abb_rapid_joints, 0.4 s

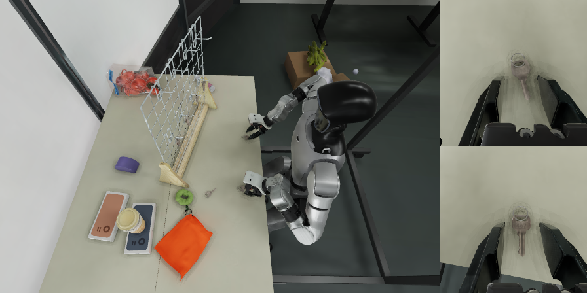R joints 26 -72 7 -42 74 24 -25, 203 -180 24, 66 21 -72, 25 -97 -6, 36. L joints -4 37 -21 -49 -93 58 74, 203 86 24, 59 -16 -79, -22 -97 3, 37. Camera 276 420 885, 6 -52 -85, -99 -11 0
T_ROB_R: MoveAbsJ [25.8,-71.7,6.7,-42.1,74.4,24.3,-25.1], vmax, fine, tool0;
T_ROB_R: g_MoveTo 36.5;
T_ROB_L: MoveAbsJ [-4.4,36.8,-20.9,-48.5,-93.3,58.5,74.2], vmax, fine, tool0;
T_ROB_L: g_MoveTo 36.5;

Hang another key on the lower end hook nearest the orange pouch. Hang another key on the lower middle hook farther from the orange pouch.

T_ROB_R: MoveAbsJ [22.0,-68.6,11.5,-39.2,70.7,24.9,-24.8], vmax, fine, tool0;
T_ROB_R: g_MoveTo 37.1;
T_ROB_L: MoveAbsJ [-4.3,35.5,-22.6,-45.5,-86.1,58.5,68.9], vmax, fine, tool0;
T_ROB_L: g_MoveTo 37.3;
